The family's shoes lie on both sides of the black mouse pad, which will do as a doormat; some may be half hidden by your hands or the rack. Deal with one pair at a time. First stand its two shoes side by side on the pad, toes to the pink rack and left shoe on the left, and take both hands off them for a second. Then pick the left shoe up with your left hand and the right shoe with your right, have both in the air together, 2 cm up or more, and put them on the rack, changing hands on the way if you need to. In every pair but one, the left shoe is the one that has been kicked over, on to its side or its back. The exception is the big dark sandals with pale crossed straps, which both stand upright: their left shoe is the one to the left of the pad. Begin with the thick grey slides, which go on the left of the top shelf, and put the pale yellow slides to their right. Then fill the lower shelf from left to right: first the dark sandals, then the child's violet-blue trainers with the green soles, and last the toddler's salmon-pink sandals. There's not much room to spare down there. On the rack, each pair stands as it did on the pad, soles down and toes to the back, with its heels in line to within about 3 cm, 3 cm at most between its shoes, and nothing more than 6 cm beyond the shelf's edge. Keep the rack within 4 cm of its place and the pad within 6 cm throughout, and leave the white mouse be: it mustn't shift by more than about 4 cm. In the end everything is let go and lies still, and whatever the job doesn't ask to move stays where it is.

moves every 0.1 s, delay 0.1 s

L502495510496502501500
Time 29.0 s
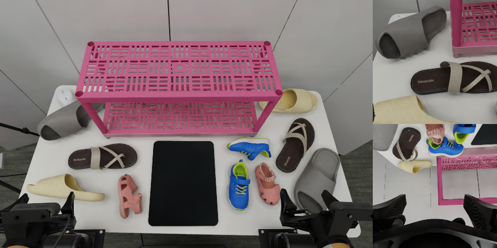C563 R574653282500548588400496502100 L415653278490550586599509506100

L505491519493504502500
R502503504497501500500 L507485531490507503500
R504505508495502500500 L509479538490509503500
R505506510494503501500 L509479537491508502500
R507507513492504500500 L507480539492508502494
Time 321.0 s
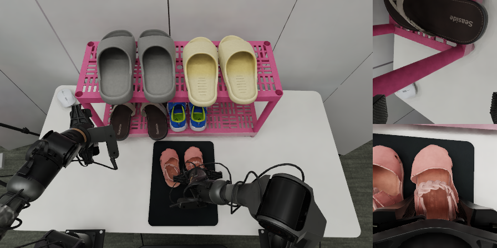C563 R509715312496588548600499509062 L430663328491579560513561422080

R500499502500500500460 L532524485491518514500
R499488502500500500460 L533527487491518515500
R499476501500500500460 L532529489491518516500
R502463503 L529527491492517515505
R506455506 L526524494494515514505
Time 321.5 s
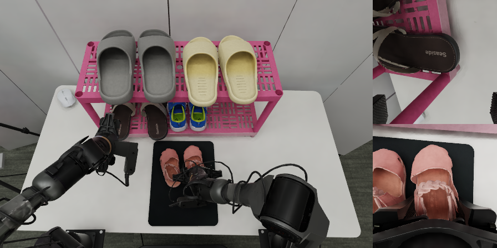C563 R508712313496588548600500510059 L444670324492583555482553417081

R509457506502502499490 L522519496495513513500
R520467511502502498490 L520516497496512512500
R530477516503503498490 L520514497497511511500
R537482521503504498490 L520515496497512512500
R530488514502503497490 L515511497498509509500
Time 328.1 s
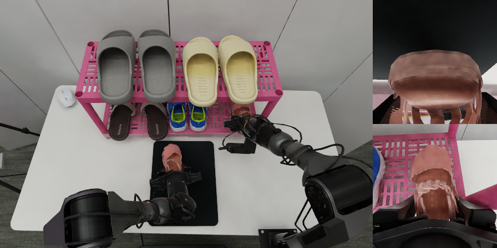C563 R552694354502581559600500496059 L489704312488571569401499484058

R502518497499502499490 L502491502
R502522495 L502491502
R502523495498501498490 L502491502
R502520495 L501493502
R501518495 L501495501
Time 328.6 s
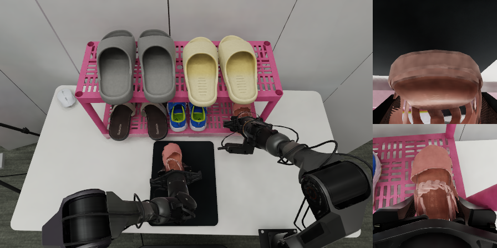C563 R553697355504579561600500494059 L489702312488571570401500483058

R501515495 L500498500
R501515494
R501513494497500499490
R502512494497500499490
R502511494497500499490
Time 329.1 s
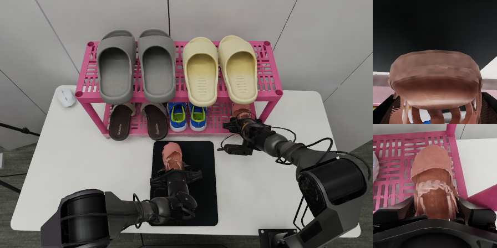C563 R552699355504579561600500494059 L489702312488571570401500483058

R502511494497500499490
R502511494497500499490
R503511495497500499490
R502508496498500499514
R501505497499500499514
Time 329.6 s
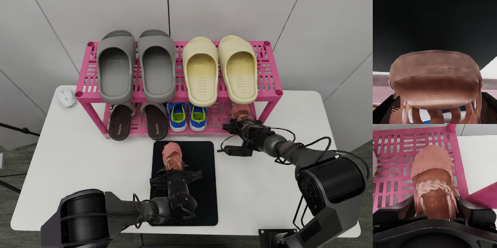C563 R552701354504580560600500494059 L489702312488571570401500483058

R501502499500500499511
R502502499
R501495494
R500488489
R500476482
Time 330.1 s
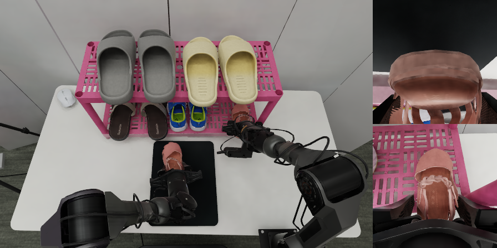C563 R552702353503580559600499495071 L489702312488571570401500483058

R500465478501501500500
R501473483
R509476480501505502500
R516476476502508503500
R519473474503509504500
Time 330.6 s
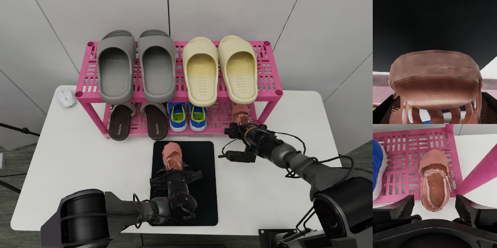C563 R552692345503580560600502493071 L489702312488571570401500483058

R526477475504511505500 L501497501
R532482476505512505500 L502494501
R536486477505513505500 L503492501
R538487478505515506500 L507491502501501499490
R538486477506515506500 L511492503501502499490
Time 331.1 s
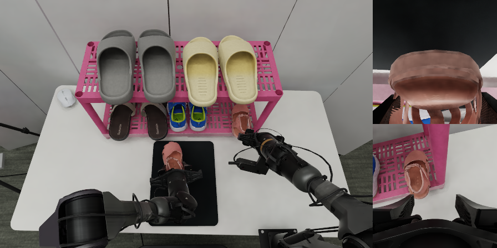C563 R563685334507577563597509478071 L490700312488571570401501483058

R535487478506514505500 L512494503501503499490
R533488477506515506500 L522490506502506499490
R533488476506516506500 L531487508503508498490
R529490478506515505500 L532488508503509498490
R525492480505514505500 L536490509504511499490
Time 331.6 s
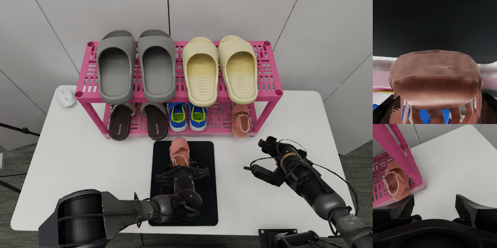C563 R577681325514573567591517462071 L497696314494569572401504488058

R524493481505513504500 L540492510504512500490
R524493481505513503500 L546491510503514499490
R519495485504510502500 L537494507502511499490
R512496491502507502500 L535493511502511499490
R506497496501504501500 L535492517501511500490
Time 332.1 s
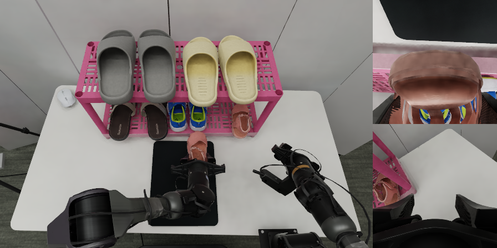C563 R585679318522570569583524449071 L512691319506566575400507502058

R503497498 L539489521501512500490
R503497498 L529492517501509500490
R503497499 L523494521500507501490
R503497499 L521494528499506501490
R502497499 L522492535499506502490
